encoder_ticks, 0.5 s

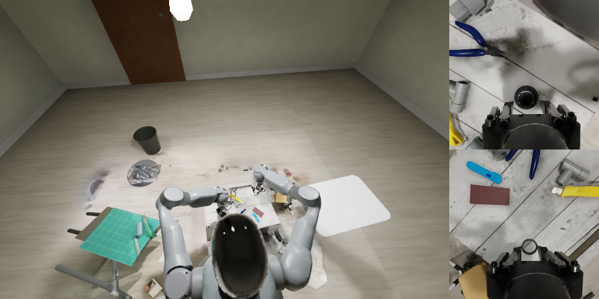R joints 25 54 -77 68 -6 14 -67, 563 -236 60, 0 -1 -100, 65 76 0, 28. L joints 147 74 -82 -86 -15 14 53, 443 41 28, 0 1 -100, -62 78 1, 47. Camera -51 26 1340, 65 -3 -76, -9 -100 -3
2333,2663,1169,2827,1985,2212,1281,28,3719,2886,1118,1071,1877,2202,2653,47

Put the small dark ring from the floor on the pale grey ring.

2342,2689,1177,2912,1999,2113,1256,16,3677,2825,1094,1011,1891,2199,2692,48
